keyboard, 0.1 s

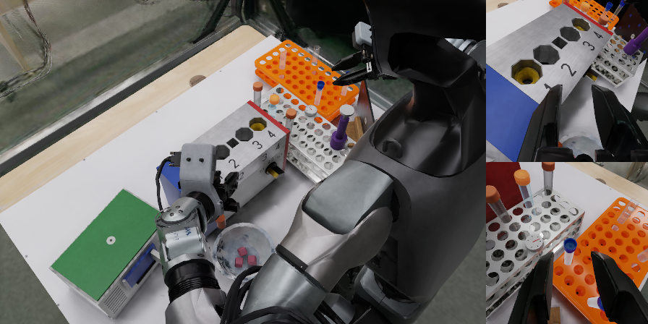R 196 634 632, -83 56 7, 9 1 100, 33. L -29 601 367, 35 49 80, 93 -26 -24, 27. Camera 773, 0 84 55, 100 0 0

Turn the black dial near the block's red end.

L> d6 s2 q3 l2 x1
